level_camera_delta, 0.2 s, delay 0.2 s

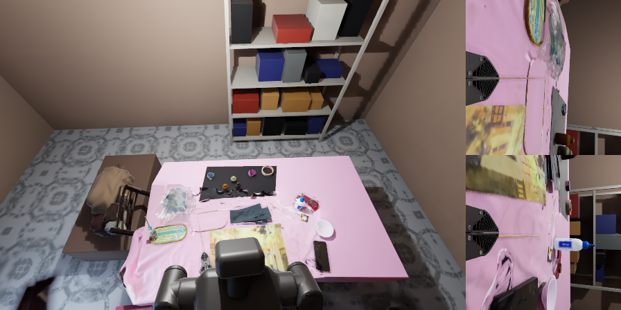R 380 1372 195, 5 22 98, 100 0 -5, 2. L -199 1372 298, -27 22 94, 96 -1 28, 2. Camera 1385, -1 78 62, 100 2 0

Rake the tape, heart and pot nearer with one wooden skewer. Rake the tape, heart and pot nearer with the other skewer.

R499497500500500500498 L499498498499499500498
